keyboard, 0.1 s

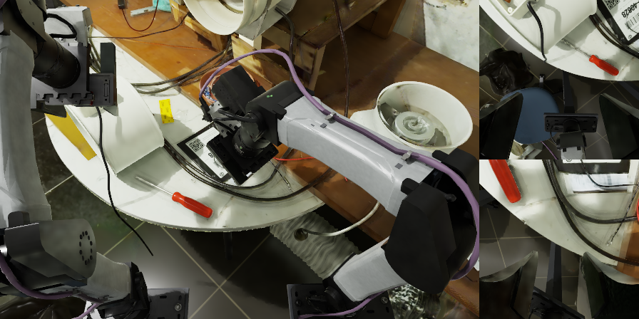R 15 575 359, -25 93 28, 73 -1 69, 53. L -260 409 383, -2 87 49, 100 0 3, 87. Camera 697, 0 83 56, 100 0 0

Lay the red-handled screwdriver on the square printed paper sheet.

R> a11 f8 s2 q2 x1
